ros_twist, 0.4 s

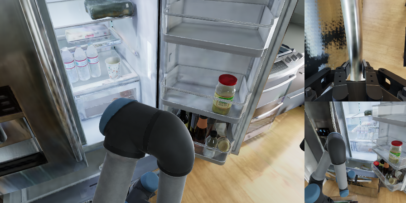R 375 -95 146, 31 34 -89, -93 -8 -36, 22. Camera -122 1 1172, 69 -34 -63, -43 -90 0

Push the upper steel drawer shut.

twist: {linear: {x: 0.176, y: 0.000, z: 0.000}, angular: {x: 0.00, y: 0.00, z: 0.00}}
gripper: {position: 0.000}
